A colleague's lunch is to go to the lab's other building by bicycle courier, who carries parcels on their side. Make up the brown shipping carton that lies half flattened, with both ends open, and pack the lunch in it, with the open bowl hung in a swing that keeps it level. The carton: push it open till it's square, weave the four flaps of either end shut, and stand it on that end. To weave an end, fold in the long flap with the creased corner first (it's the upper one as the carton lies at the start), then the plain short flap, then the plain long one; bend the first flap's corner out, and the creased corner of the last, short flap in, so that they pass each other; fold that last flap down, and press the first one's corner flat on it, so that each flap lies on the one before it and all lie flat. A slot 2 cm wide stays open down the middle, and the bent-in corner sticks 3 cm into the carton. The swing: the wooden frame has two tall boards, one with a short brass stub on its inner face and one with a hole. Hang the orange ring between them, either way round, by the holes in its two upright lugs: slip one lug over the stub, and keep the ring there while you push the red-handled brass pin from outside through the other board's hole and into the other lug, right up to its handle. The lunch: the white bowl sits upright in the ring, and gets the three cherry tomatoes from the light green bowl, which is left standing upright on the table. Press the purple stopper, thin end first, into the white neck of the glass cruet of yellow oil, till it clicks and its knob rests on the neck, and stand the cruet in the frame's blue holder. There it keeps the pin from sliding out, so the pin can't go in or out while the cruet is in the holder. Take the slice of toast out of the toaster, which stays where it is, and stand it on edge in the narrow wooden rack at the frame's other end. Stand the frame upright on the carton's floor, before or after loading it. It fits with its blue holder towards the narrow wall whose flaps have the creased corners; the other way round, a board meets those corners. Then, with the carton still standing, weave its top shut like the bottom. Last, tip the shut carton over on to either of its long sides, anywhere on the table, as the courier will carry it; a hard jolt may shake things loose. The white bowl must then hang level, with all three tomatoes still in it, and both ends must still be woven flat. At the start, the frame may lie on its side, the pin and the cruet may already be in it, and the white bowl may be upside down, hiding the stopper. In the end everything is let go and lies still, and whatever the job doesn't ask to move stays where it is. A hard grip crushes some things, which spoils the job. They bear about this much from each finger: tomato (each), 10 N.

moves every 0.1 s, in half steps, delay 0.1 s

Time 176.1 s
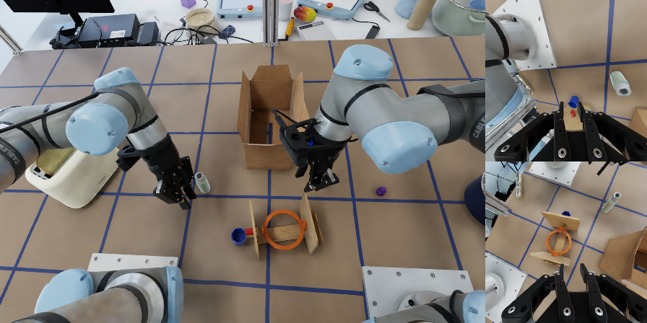C560 R527651320480596483461508592039 L455655311526585455525539589032

R538504509493482506500 L464486513507520496500
R541504511492480507500 L463484515507522496500
R543504512492478507500 L459484516507522496500
R544504514492478507500 L457482517508524498500
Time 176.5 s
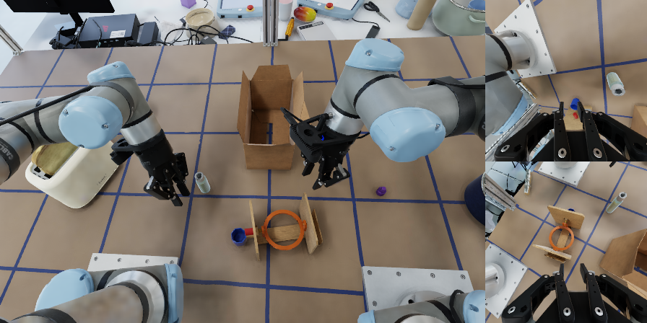C560 R531651321478595479453509588039 L451653313524586455534536587032

R536504510493482506500 L465486515506520498500
R534506511493482506500 L464486513508520498504
R536510510492482507500 L465486515508520498500
R537512512492480507500 L463484515508522498500
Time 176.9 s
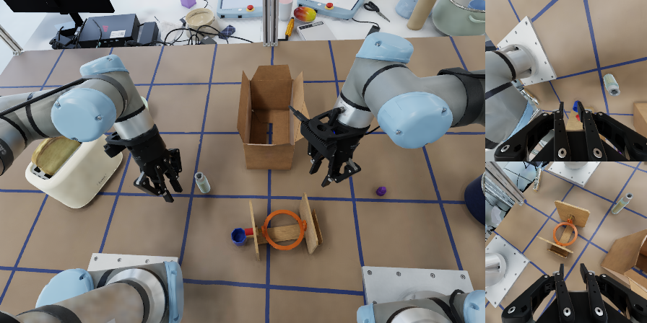C560 R536651323478594474446510584039 L446651314521587456541533585032

R541514511492478507500 L459482516507524496500
R541516513492478507500 L459482516507524496500
R534512509493482504500 L466486512505520496500
R534516509493482504500 L466486512506520498500
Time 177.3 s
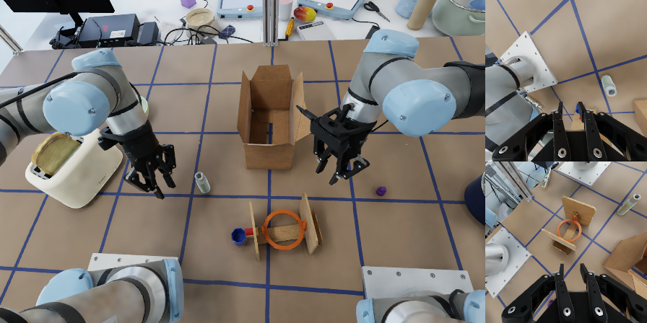C560 R541653324478592469439511578039 L442649316518588456550530581036

R534518509491482505500 L464486513508520498500
R536522510492480507500 L461484516508522498500
R539524511492478507500 L459482516508524498500
R539526511492478507500 L457482517508524498500
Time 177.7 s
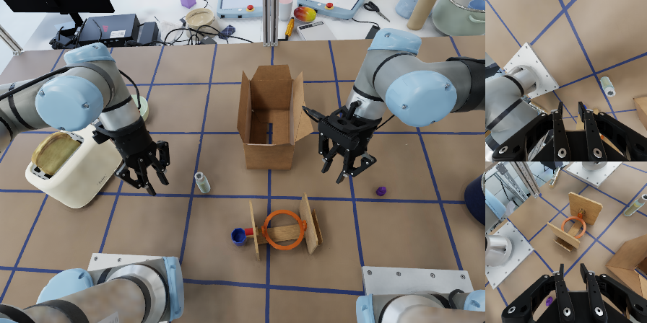C560 R545655325478591464432512573039 L437647318515589458557527577036

R532520509493482506500 L467486514506520498500
R532522509493482506500 L467486514507520496500
R532522509493482506500 L465486515507520496500
R534524509492480507500 L463484515507522496500
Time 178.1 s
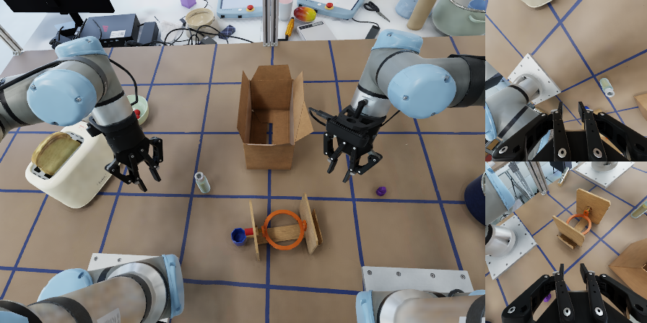C560 R549657327479589460426512567039 L433645320512590459564524573036

R536526510492478507500 L459484516507522496500
R538526509492478507500 L457482517508524498500
R532522509493482504500 L464486513506520498500
R534522509493482504500 L464486513506520498500
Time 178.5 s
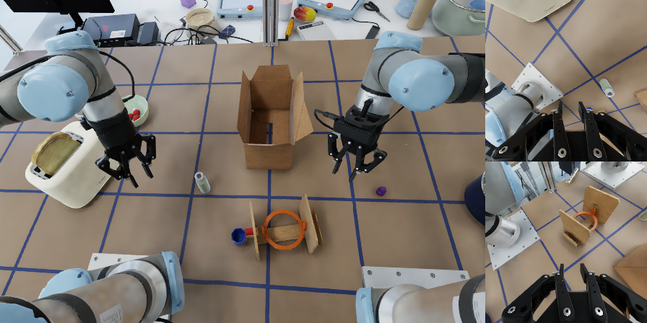C560 R553660328480587456420512559039 L428643322510591461571521567036

R534524509491482505500 L464486513508520498500
R536526510492480507500 L463484515508522498500
R538526509492478507500 L459482516508524498500
R539528511492478507500 L458482519508524498500
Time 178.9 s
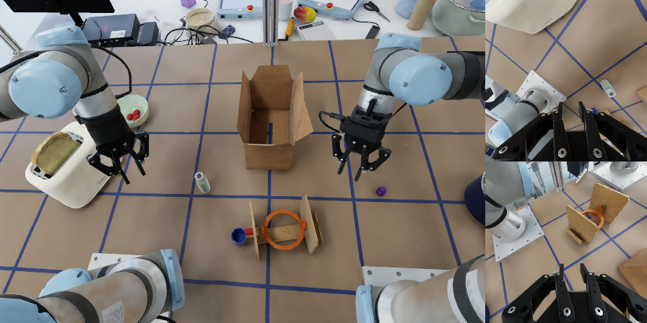C560 R557663329482585451416512553039 L424642323507592463577519561036

R532522509493482506500 L465486515508520498500
R532522509492482507500 L465486515507520496500
R532524509492482507500 L465486515507520496500
R534524509492480507500 L463484515507522496500
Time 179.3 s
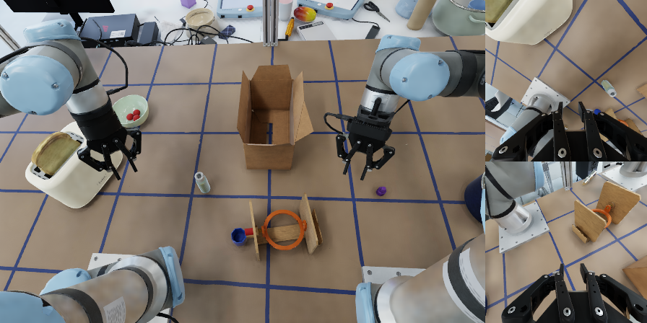C560 R561665330483583448412511545039 L419640325505593465582516554036

R538526509492478507500 L460484518508522498500
R538528509492478507500 L458482519508524498500
R532522509493482504500 L465486515506520498500
R532522509493482504500 L465486515508520498505
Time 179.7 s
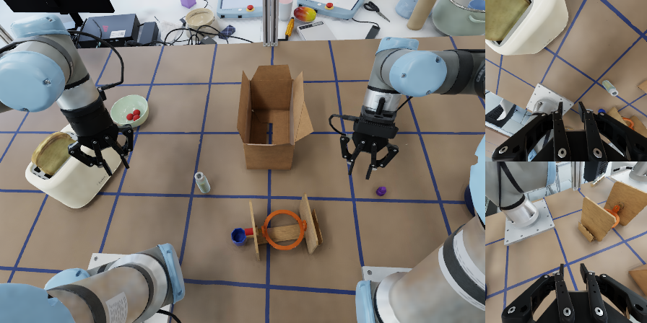C560 R566668331486581443408510537039 L414638327503594467587513547036

R534524509493482504500 L465486515508520498505
R536526510492480507500 L463484515508522498505
R538526509492478507500 L459484516508524498505
R539528511492478507500 L458482519507524496500
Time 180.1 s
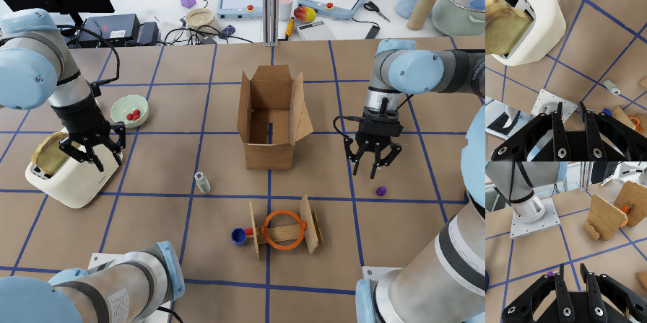C560 R570671333489579440405509529039 L410636329502595470591511539041

R531522507493482506500 L465486515507520496500
R532522509493482506500 L465486515507520496500
R534524509492480507500 L465486515508520498500
R536524510492480507500 L463484515508522498500
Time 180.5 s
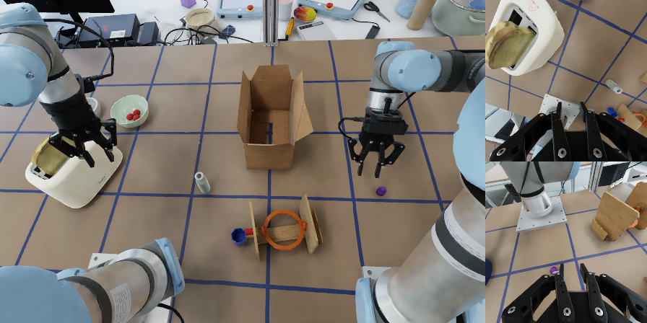C560 R574673334492577437403507521039 L406634331501596472595508531041

R538526509492478507500 L460482518508522498500
R538528509492478507500 L458482519508524498500
R531522507493482504500 L465486515506520498500
R532524509493482504500 L465486515508520498500
